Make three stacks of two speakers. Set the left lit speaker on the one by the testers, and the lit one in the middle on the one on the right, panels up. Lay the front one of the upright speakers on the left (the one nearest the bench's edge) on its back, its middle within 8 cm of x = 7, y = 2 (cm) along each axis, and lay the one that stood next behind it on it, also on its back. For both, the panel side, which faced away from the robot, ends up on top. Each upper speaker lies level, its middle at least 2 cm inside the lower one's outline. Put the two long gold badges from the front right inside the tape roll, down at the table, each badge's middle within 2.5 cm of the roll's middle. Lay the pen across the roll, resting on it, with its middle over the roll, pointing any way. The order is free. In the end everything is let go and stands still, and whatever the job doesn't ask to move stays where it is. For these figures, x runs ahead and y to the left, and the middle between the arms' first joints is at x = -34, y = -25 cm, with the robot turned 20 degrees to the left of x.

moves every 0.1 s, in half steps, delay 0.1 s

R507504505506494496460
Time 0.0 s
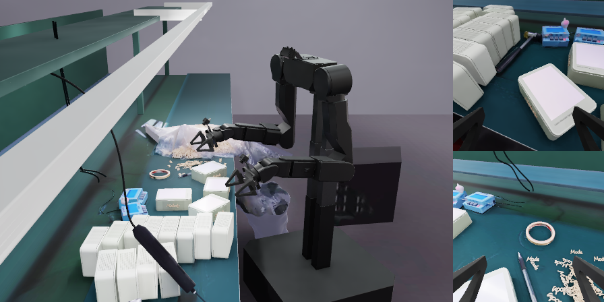C520 R460678744412534467465500594099e569678797 L502684636415539466464503593099e618677668

R513510511512488491460 L499504502
R518510521518484492460 L499504502
R524514528523480489467
R528516527524478486483
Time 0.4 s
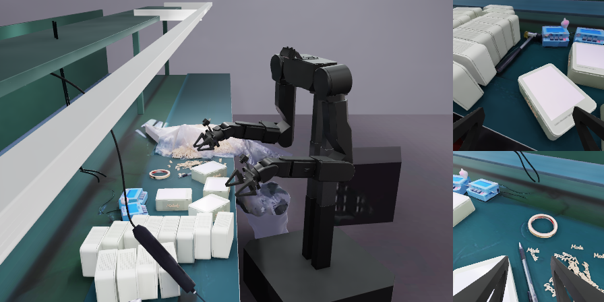C520 R463681745418543462456495590042e568676802 L502684636415539466464503593099e618677668

R528514527524476486500
R528514527524476487500
R528516529526476486500
R531518526525474484500
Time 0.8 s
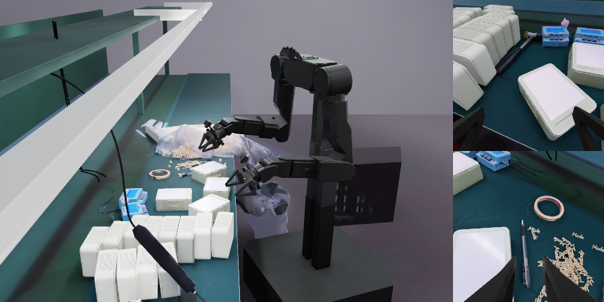C520 R469685750431559458441487579030e564672815 L502684636415539466464503593099e618677668

R526516527526476486500
R526516529526476486500
R528516523524474486500
R524514528526476488500
